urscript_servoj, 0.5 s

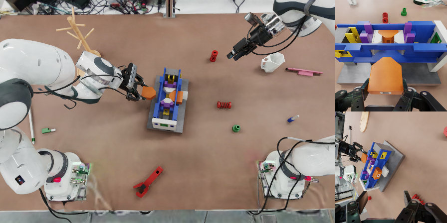R joints 11 0 -1 -126 47 109 -40, 450 -273 273, -25 64 -72, 37 -63 -69, 70. L joints -50 12 13 -140 -87 139 137, 355 138 108, -11 -70 -71, -99 15 0, 61. Camera -86 22 1039, 34 0 -94, -1 -100 0
servoj([0.1946, 0.0051, -0.0190, -2.2020, 0.8148, 1.9077, -0.7057]) # right
rq_move(45) # right
servoj([-0.8760, 0.2057, 0.2345, -2.4349, -1.5168, 2.4323, 2.3990]) # left
rq_move(73) # left

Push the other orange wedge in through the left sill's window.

servoj([0.1946, 0.0051, -0.0190, -2.2020, 0.8143, 1.9077, -0.7046]) # right
rq_move(44) # right
servoj([-0.8967, 0.2093, 0.2313, -2.4253, -1.5081, 2.4530, 2.3710]) # left
rq_move(194) # left
